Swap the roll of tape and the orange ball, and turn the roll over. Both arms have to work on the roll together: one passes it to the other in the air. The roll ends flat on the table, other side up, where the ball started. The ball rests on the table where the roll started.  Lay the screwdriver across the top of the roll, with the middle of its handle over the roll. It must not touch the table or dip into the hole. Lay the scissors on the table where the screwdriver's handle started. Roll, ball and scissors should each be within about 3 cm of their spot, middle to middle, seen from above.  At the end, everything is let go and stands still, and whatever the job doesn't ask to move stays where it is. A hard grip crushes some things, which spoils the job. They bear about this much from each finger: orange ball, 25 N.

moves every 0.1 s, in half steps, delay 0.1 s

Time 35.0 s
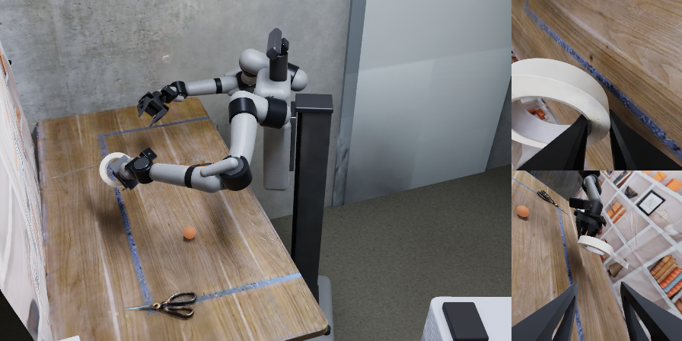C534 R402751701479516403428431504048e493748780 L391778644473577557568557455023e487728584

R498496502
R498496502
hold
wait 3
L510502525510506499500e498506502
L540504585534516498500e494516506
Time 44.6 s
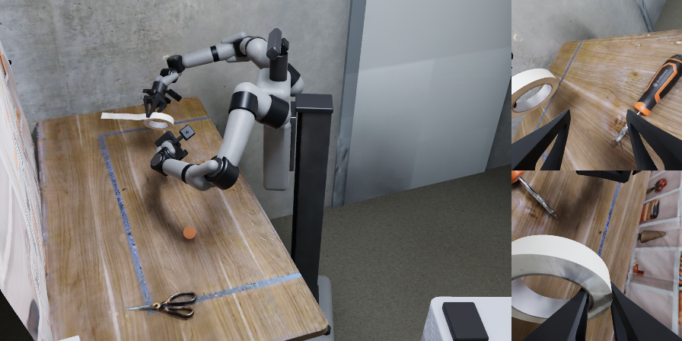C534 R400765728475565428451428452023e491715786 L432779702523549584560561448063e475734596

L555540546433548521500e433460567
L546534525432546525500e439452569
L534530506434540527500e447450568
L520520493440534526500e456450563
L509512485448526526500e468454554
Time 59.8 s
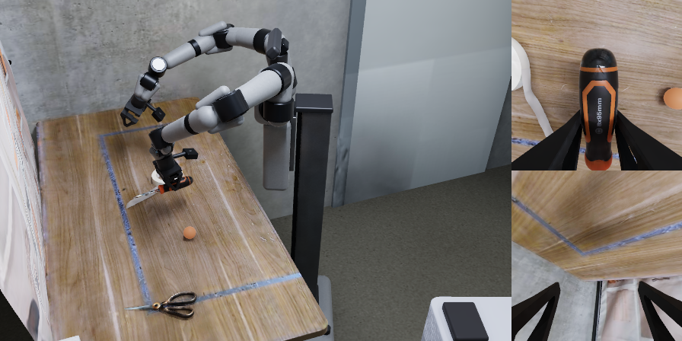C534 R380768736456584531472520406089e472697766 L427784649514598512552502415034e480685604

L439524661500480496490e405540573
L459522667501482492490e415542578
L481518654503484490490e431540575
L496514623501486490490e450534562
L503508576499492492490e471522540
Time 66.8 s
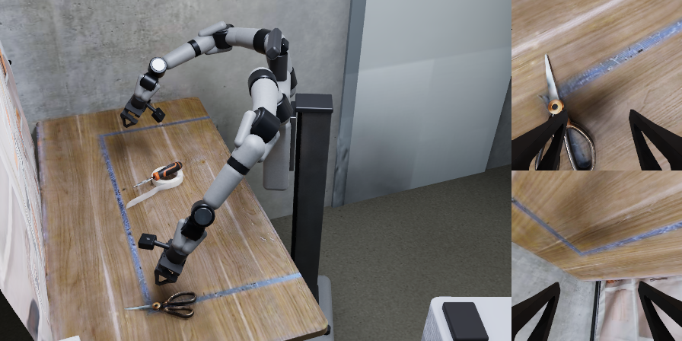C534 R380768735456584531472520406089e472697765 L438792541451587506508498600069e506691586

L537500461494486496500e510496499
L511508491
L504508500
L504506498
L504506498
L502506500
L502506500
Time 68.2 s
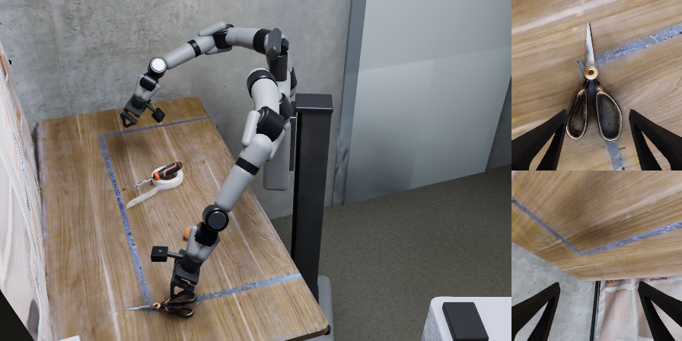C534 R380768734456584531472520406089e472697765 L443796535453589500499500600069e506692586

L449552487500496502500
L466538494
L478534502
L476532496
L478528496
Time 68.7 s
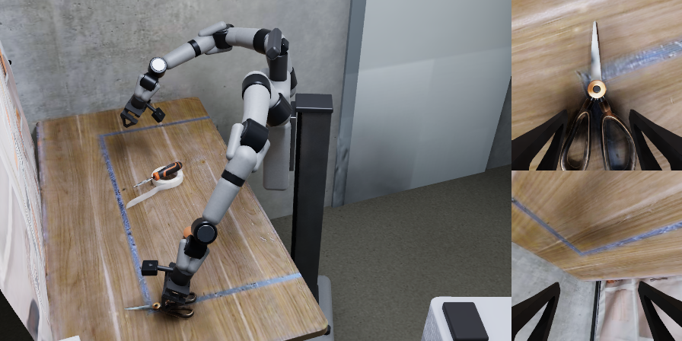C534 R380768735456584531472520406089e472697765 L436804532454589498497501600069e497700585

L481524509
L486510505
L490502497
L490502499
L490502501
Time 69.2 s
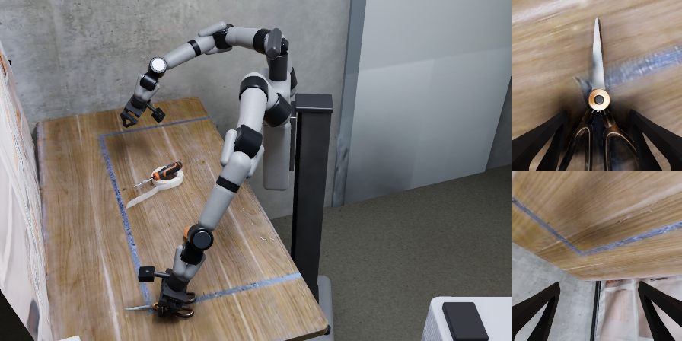C534 R380768735456584531472520406089e472697765 L434809532454589498497501600069e494704585

L490502503
L490504503
L490504505502500502460
L492504507502500502460
L494504504500500500460
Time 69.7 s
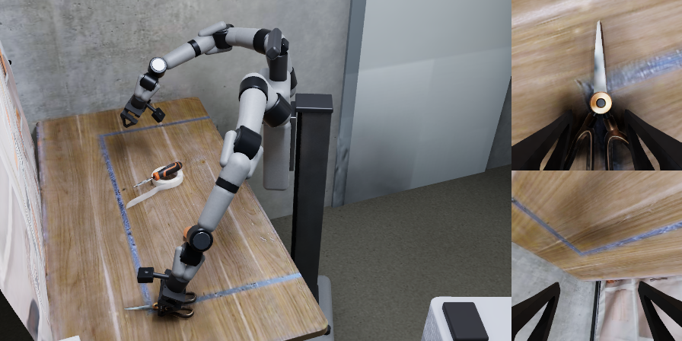C534 R380768735456584531472520406089e472697765 L433809532453588498496500600037e493705585

L496496502500500502463
L500498504500500500476
L506500502500500500481
L504502504502502500481
L502502504502502500481
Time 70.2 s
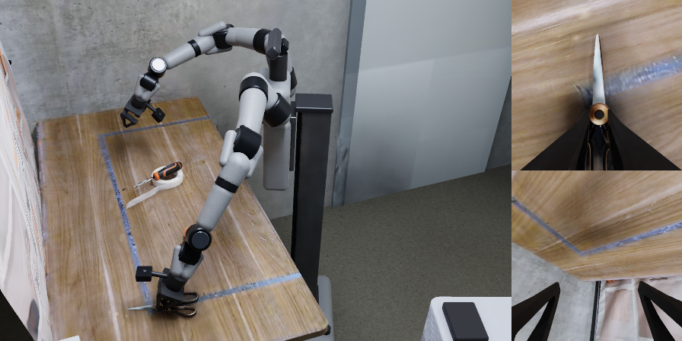C534 R380768735456584531472520406089e472697765 L431808532452588498496501600019e493704586

L504484504
L504468502
L504436502
L494406494
L489392491
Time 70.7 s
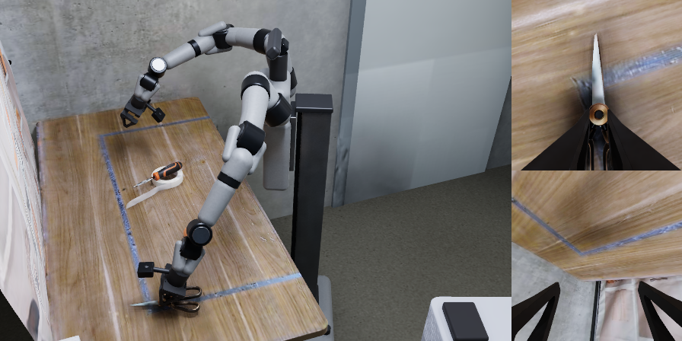C534 R380768735456584531472520406089e472697765 L433803534454589499497499600019e496700586

L493398490
L496422496
L496442498
L498470500
L498484500
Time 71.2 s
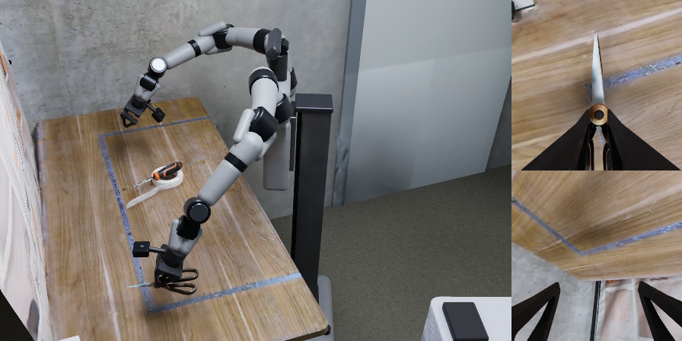C534 R380768735456584531472520406089e472697765 L432785533453588498496500600019e504690586

L500492500
L498492500
L498492500
L498492500
L498494500
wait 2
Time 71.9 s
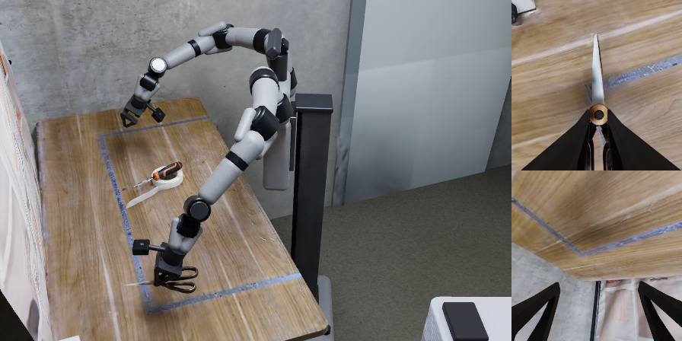C534 R380768735456584531472520406089e472697765 L432784533453588499497500600019e503690587

hold
L489504517500504500490e496500500
L458518563504512498490e484504503
L415534634508526497490e466508506
L376544715512540497490e447514510
L365540784512554499490e431514519
L417522688506536500490e453510513
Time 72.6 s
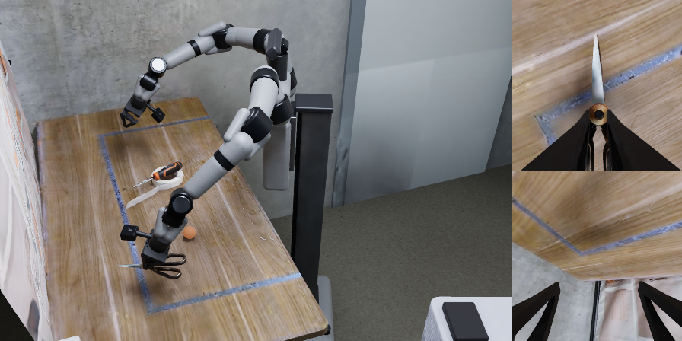C534 R380768734456584531472520406089e472697765 L414792569457589516520492598019e497691588

L434510713506540500490e449508519
L457506768500552498490e438506530
L468504735504546500490e448506526
L488488761506552502490e440504536
L527474767496558504490e439496546
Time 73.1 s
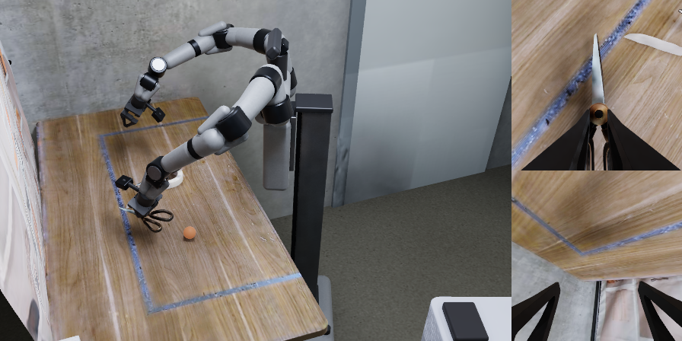C534 R380768736456584531471520406089e472697765 L404793623466588533554489584019e483693595

L533480724500550502490e451498538
L560472730502554506490e447498546
L591466706495554510490e452492554
L650456761497574508490e439490571
L656456720499570510490e445490572
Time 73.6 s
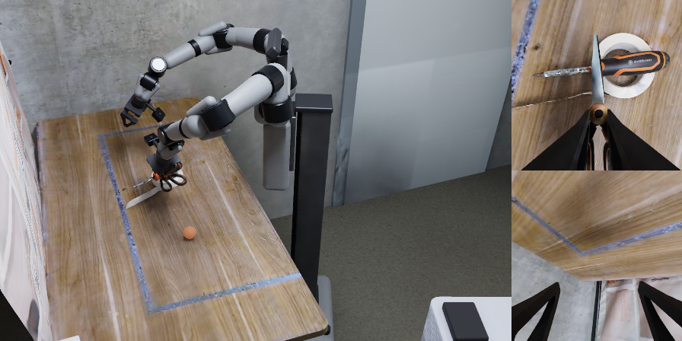C534 R380768735456584531472520406089e472697766 L426785686485588546589493544019e472691605

L634464643497554512490e462488559
L605474593497538510490e473490546
L568486551496524506490e482496531
L528496522498510502490e491498515
L502500506
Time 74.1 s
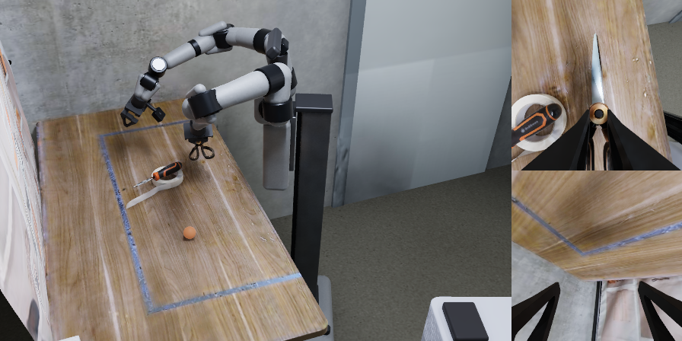C534 R380768736456584531472520406089e472697766 L449779707494588548599499515019e465690616

L496500500
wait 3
L498518502
L498534502
L498556502
L500570504
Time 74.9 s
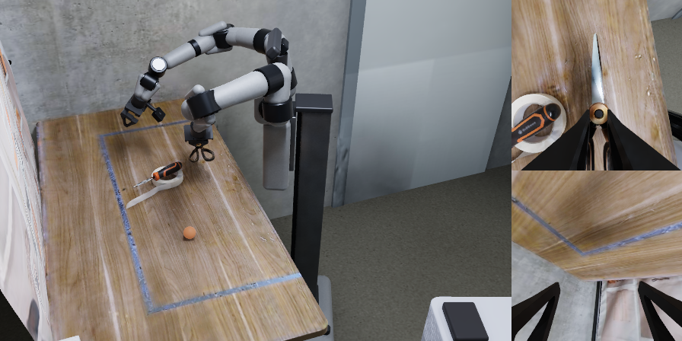C534 R380768736456584531472520406089e472697766 L448783707493588546599500515019e463692617

L502558504
L502556506
L501564508
L499560508e483538519
L508554505e487532519
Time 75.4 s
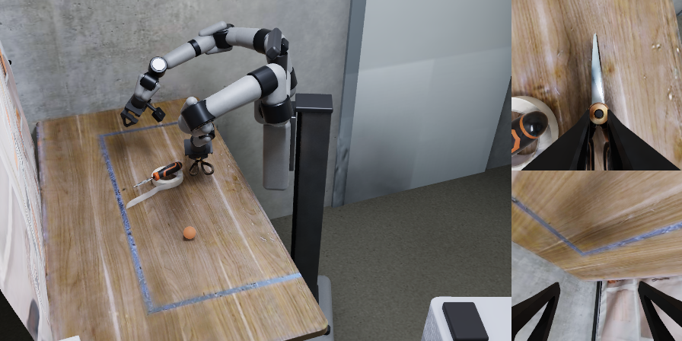C534 R380768736456584531472520406089e472697766 L448801706493588546599499516019e459702620

L501546510
L497532508
L504524506
L503512508
L498510506
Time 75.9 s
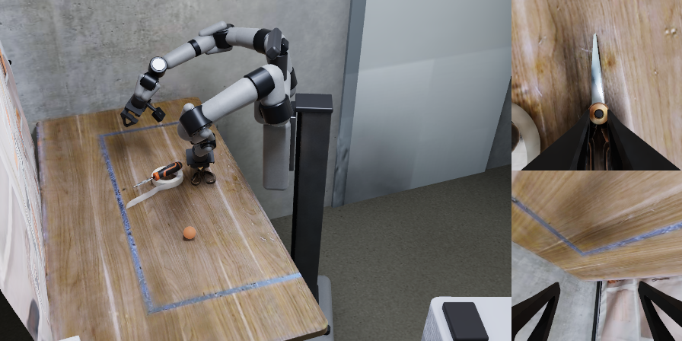C534 R380768736456584531472520406089e472697766 L448808707493588546599500515019e457708622

L500508504
L500508504
L500506504502498502540
L500506504502498502540
L502506502502500500540
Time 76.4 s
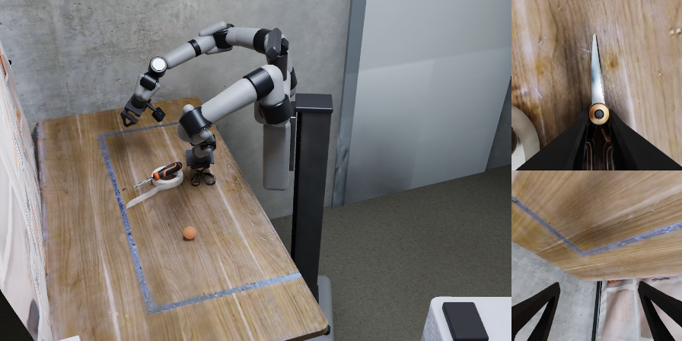C534 R380768736456584531472520406089e472697766 L448809707492588547599501516043e457709623

L500502504502500500522
L500502504502500500508
L500502504
hold
hold
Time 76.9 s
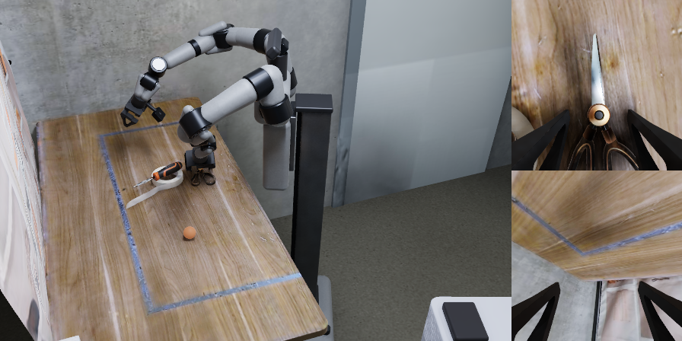C534 R380768736456584531472520406089e472697766 L447809707492588547599501516065e457708622

hold
L502482500
L502466500
L502436500500500500508
L496420496498498500508
L494408496498500500517
L496408494498500500514
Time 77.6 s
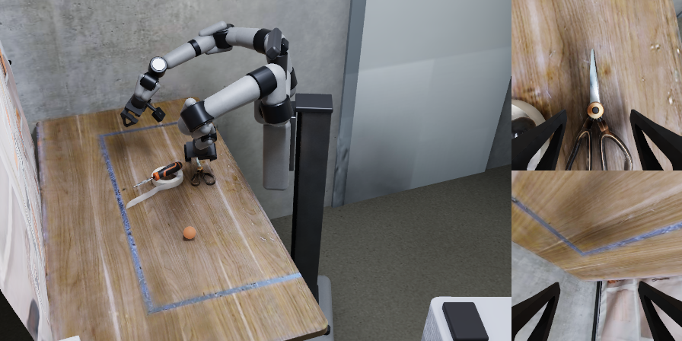C534 R380768736456584531472520406089e472697766 L448795708492587548599500516076e459701621

L496428494498500500514
L498448494500500500507
L502474494
L504488494e508480501
L502496498e504486506
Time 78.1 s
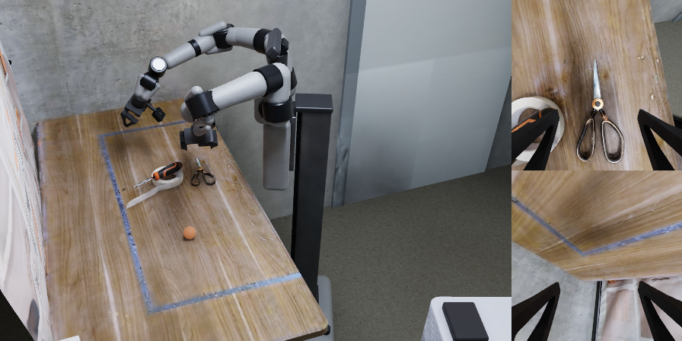C534 R380768736456584531472520406089e472697766 L447785708492587548599500516088e463692618

L502496500
hold
hold
hold
hold
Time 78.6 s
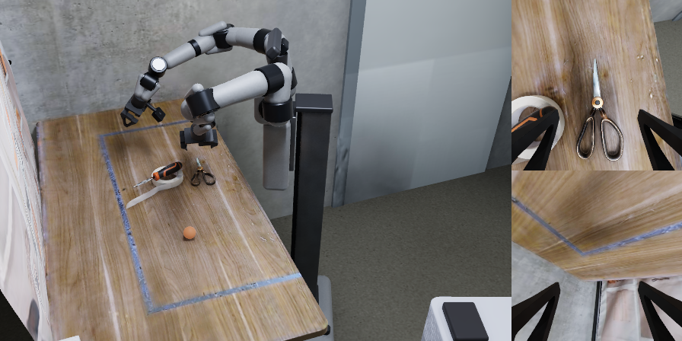C534 R380768736456584531472520406089e472697766 L448784707492588548599500516088e463691619

hold
hold
hold
hold
hold
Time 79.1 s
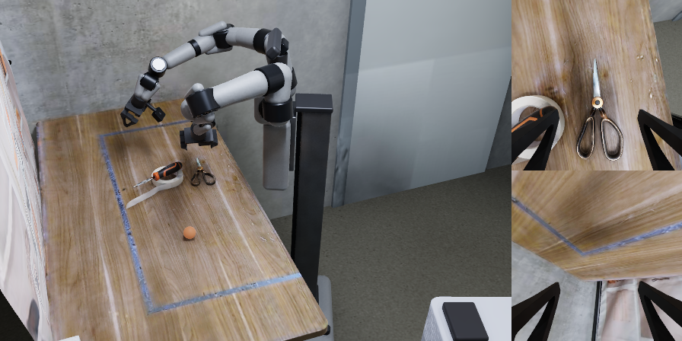C534 R380768736456584531472520406089e472697766 L448784707492588548599500516088e463691619

hold
hold
hold
hold
hold
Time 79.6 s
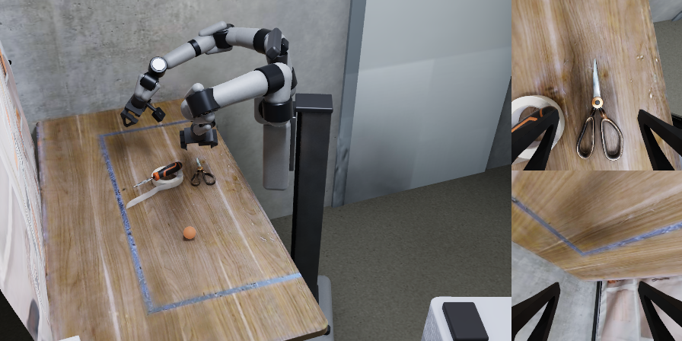C534 R380768736456584531472520406089e472697766 L448784707492588548599500516088e463690619

hold
hold
hold
hold
hold
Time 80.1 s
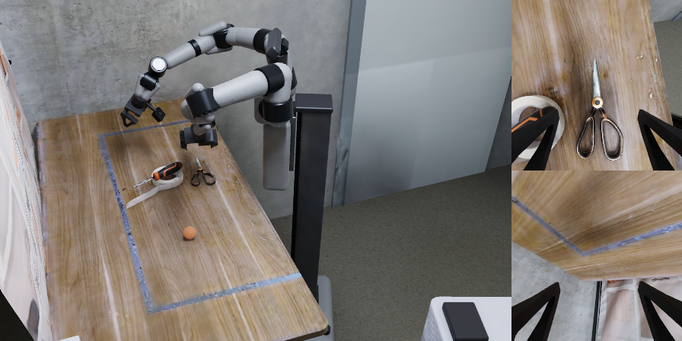C534 R380768736456584531472520406089e472697766 L448784707492588548599500516088e463690619

done
